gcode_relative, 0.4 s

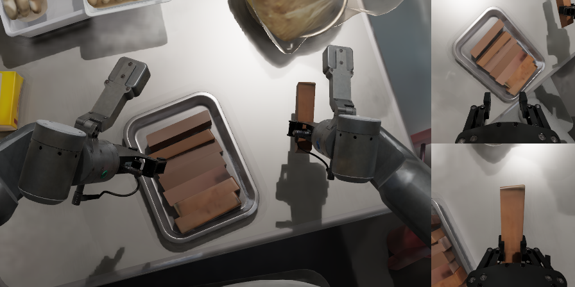R 420 -181 74, 40 8 -91, -20 -97 -17, 21. L 370 93 215, 18 -34 -92, -50 -84 21, 41. Camera 125 20 1210, 25 -4 -97, -14 -99 0

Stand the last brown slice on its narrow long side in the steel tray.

T1 G91 G1 X-2.6 Y23.1 Z2.5 A7.1 B-2.0 C-3.0 S17.6
T2 G91 G1 X21.3 Y-39.8 Z-12.0 A-6.8 B4.0 C0.1 S42.1
